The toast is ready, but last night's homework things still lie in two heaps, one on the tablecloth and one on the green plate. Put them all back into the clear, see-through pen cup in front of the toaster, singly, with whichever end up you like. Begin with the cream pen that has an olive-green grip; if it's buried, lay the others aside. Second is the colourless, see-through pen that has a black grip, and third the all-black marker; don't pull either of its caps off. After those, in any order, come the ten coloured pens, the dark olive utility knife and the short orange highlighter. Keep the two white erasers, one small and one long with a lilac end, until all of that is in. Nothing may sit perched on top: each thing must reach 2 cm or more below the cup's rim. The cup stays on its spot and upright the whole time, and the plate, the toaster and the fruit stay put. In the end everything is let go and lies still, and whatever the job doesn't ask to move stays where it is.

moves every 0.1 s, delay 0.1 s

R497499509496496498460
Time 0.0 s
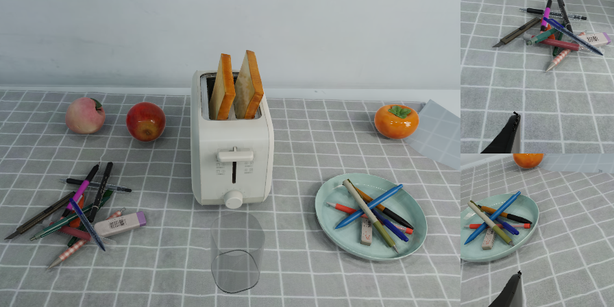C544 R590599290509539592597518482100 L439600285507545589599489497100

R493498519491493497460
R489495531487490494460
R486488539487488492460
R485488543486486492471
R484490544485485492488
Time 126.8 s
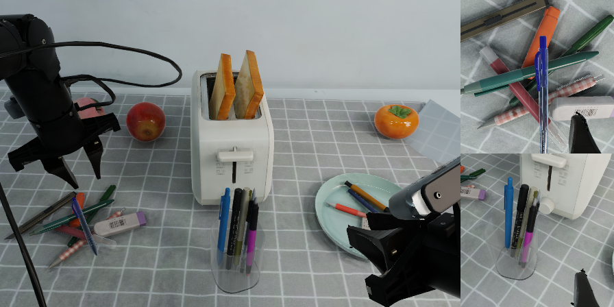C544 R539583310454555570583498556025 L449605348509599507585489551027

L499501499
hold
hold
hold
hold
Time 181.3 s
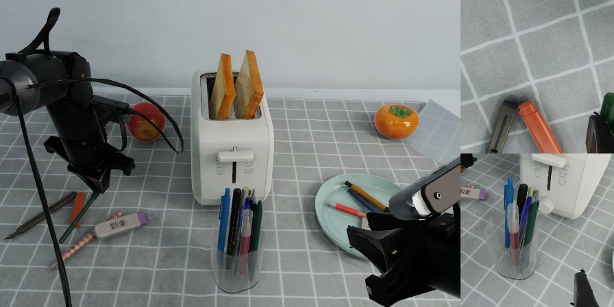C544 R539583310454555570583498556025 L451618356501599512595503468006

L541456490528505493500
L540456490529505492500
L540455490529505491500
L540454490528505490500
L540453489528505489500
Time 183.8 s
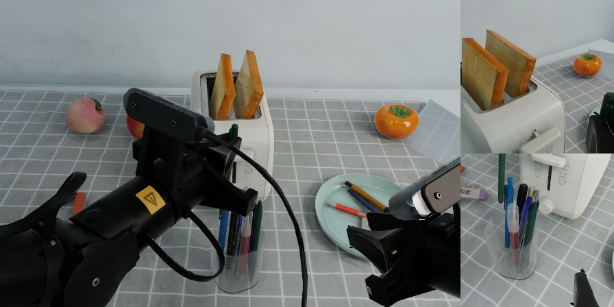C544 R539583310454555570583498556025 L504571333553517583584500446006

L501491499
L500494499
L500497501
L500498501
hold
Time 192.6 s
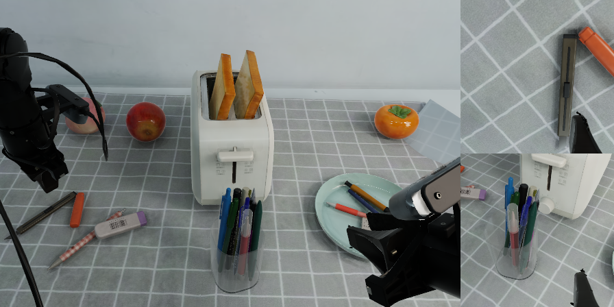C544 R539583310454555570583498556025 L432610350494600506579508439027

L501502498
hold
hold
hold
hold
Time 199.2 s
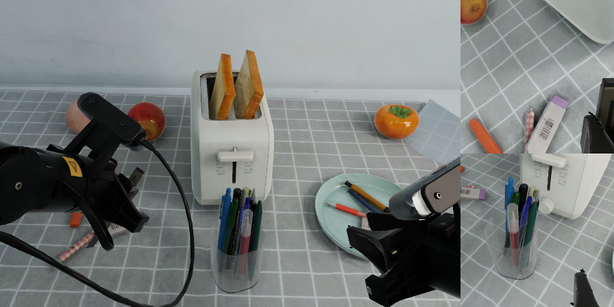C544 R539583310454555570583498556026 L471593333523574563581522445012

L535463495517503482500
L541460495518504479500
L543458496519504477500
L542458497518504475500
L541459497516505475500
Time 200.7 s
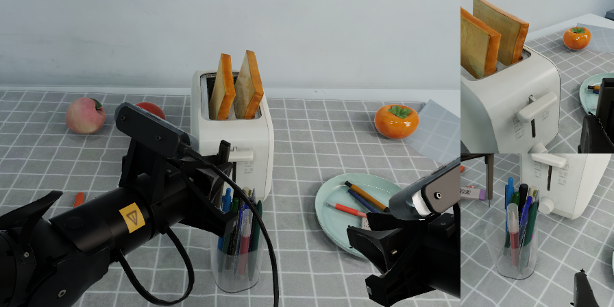C544 R539583310454555570583498556026 L502578330558527577580500440013

L511478498505501491500
L509479499505501492500
L506480499504501493500
L504481499503501495500
L503482499503500496500
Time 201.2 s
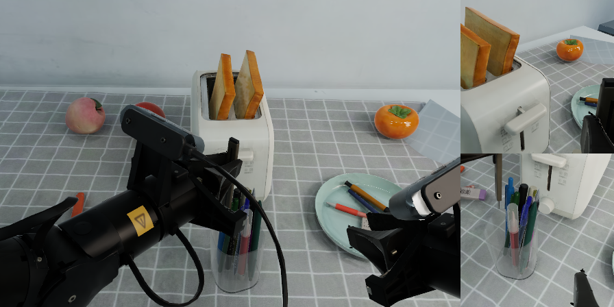C544 R539583310454555570583498556026 L504577329560522577579496439013

L503482499504500496500
L503483499504501496500
L502483500504501497500
L502485500503500497500
L501488500502500498500
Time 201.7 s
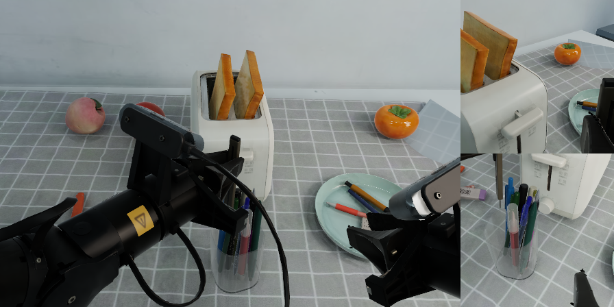C544 R539583310454555570583498556026 L505575329561520577579496439013

L501493500
L500496501
hold
hold
hold
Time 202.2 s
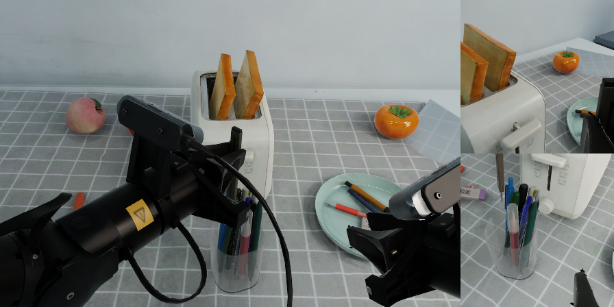C544 R539583310454555570583498556026 L505572329561518577579496438013

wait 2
L501514499499500501500
L502527497498501502500
L501540495
L500550494497501502500
L500540494
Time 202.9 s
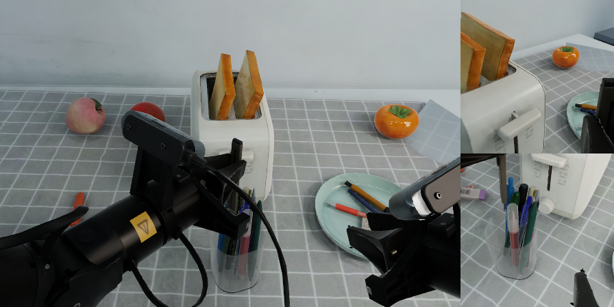C544 R539583310454555570583498556026 L505579329562519576578495438013

L500535494
L499532495
L498532495
L498527496
L498523496
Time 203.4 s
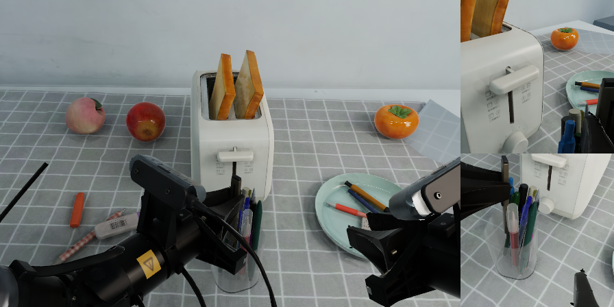C544 R539583310454555570583498556026 L506591327562519576578494437013

L498521496
L498520496
L498518496
L498517496
L497517496
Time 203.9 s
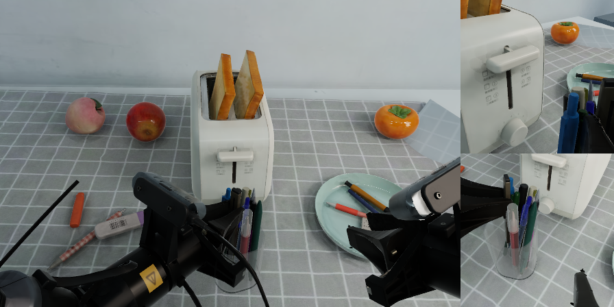C544 R539583310454555570583498556026 L506596327563519576578494437013

L497517495
L497516496
L497513496
L497510496
L497509496
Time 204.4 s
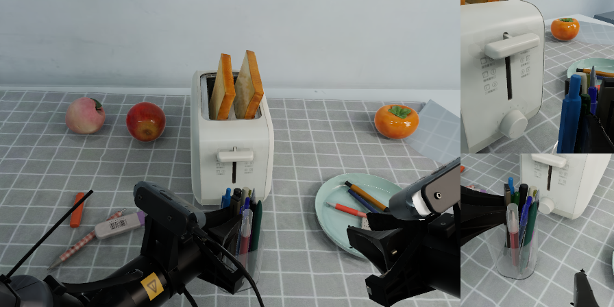C544 R539583310454555570583498556026 L506598327563519576578494437013

L497509497
L498509497
L498507497
L499504498
L499502499
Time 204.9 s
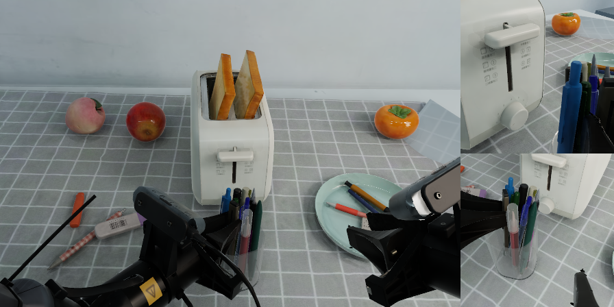C544 R539583310454555570583498556026 L505600326562520576578495437013

hold
hold
hold
hold
L500500500500500500516
L500500500500500500516
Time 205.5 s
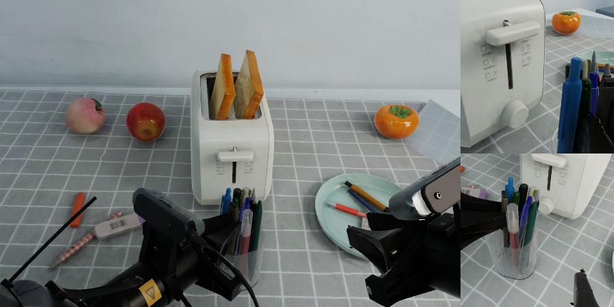C544 R539583310454555570583498556026 L505601326562520576578495437016

L500500500500500500509
hold
hold
hold
hold
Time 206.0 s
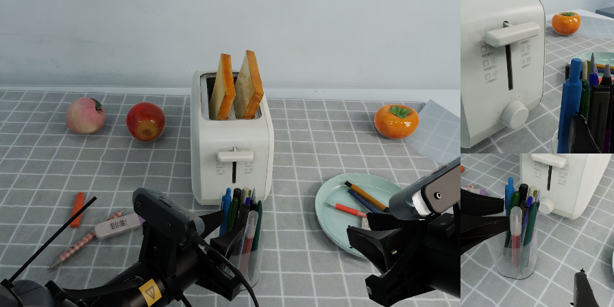C544 R539583310454555570583498556026 L505601326562520576578495437028

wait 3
R506505510498502496494 L496492496499501501500
R512510520496503491494 L492483491497501502500
R518514529493504487500 L486475485495500505500
R521517534490504484500 L483472480493500506500
R517515528491503487500 L484479483493500506500
R518515528491502487500 L481485478491501508500
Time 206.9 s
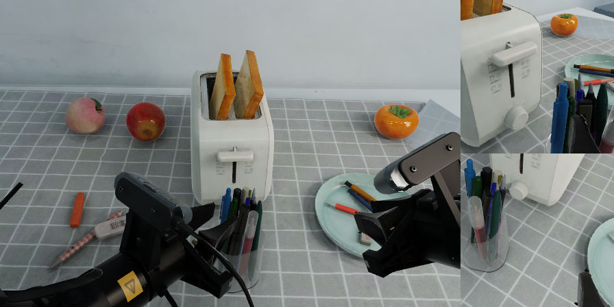C544 R544587319465566567584491553021 L501591321562525575578496437028

R520516531490502487500 L479489472490501511500
R518515528491501488500 L480492473490501511500
R518516529489501489500 L479495472490501512500
R520517531488500488500 L478495469489502513500
R519516529489500489500 L481494471491502512500
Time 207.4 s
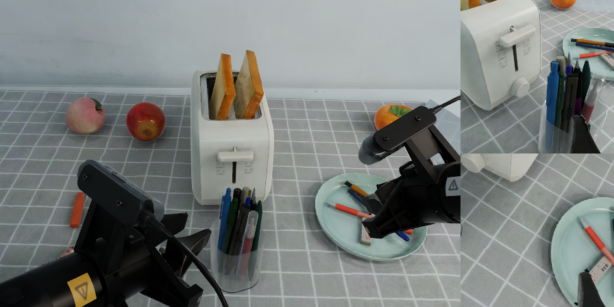C544 R551593331479578559583483553021 L493586311558541570578498437028

R520517529488499490500 L483493476492502510500
R521518531487498490500 L486491480493501508500
R520516529487498491500 L488491483494501506500
R520517529486497492500 L493493490497501504500
R521518529485497492500 L497494495
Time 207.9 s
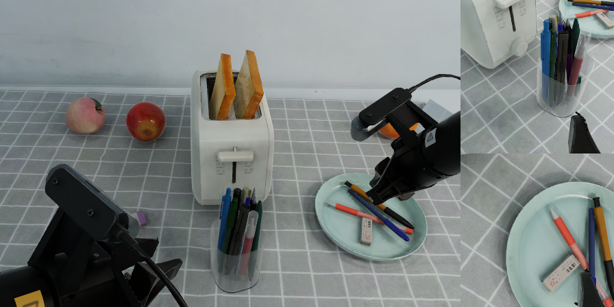C544 R559599344490589545579480558021 L487585301553556564576501435028

R519517527486497493500 L500494499
R519516525486496494500 L500493500
R518515523487496495500 L500493501
R517514521488496495500 L500493501
R514512517490497496500 L500495501
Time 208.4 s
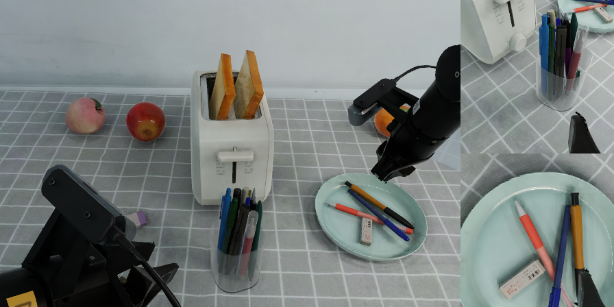C544 R566605355497596528575484565021 L487584300553557563576502435028

R510508510492498498500 L500497501
R509507508493498498500
R509506507494498498500
R508506507495498499500
R508506506495498499500
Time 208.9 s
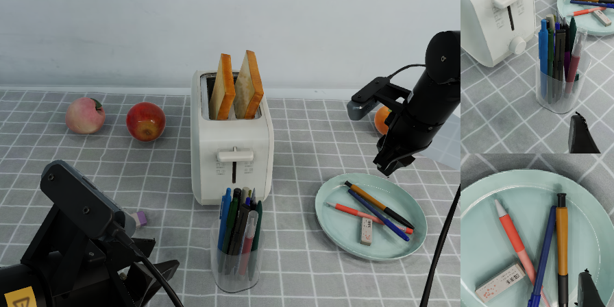C544 R569608361499598520572487568021 L487583301553556563576502435028

R508506506495498499500
R507505505495499499500
R507505505495499499500
R506504503496499499500
R505503501
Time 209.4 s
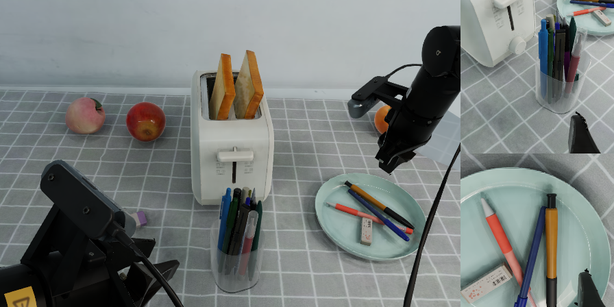C544 R571610364500599515570490570021 L487583301553556563576502435028

R504502499
R503502499
R503502499
R503502500
R502501500
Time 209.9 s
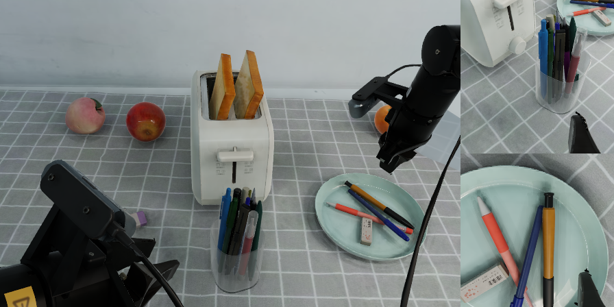C544 R571610364500599514570490571021 L487583301553556563576502435028

hold
hold
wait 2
R499508491499501497505
R499515482498502494505
R499526475497502492500
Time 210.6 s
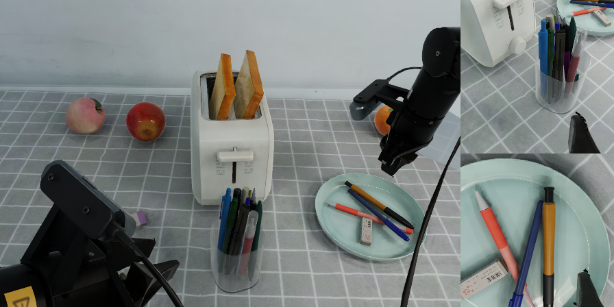C544 R572612362501599511570491571023 L487583301553556563576502435028

R497529476498502491500
R498527486500501494500
R500525495502500496500
R500523502
R499525503
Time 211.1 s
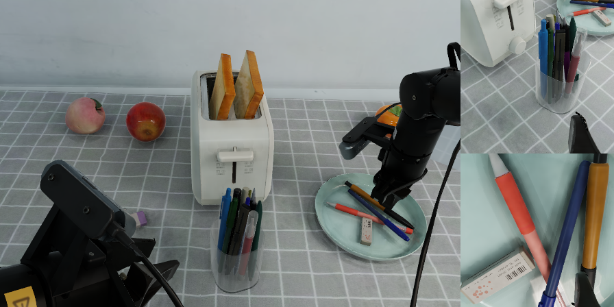C544 R573623355510599508570487570024 L487583301553556563576502435028

R494519505
R490512506
R487505509
R485501511
R485500510
